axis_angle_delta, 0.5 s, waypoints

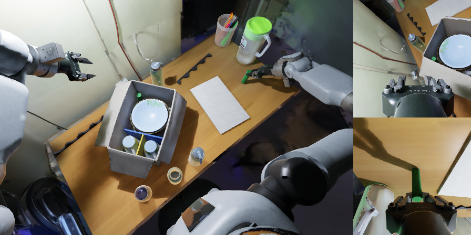R 382 -715 98, 60 -1 -80, 1 100 0, 25. L 690 -19 394, 24 -52 -82, -82 35 -46, 47. Camera 147 11 963, 30 -25 -92, -63 -77 0

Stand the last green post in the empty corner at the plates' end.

right position: 0.9 2.6 5.8; rotation: 0.92 -0.39 -0.02 7.7; gripper: 0.0
left position: -4.1 -3.8 1.6; rotation: 0.09 -0.82 -0.57 10.9; gripper: 4.8
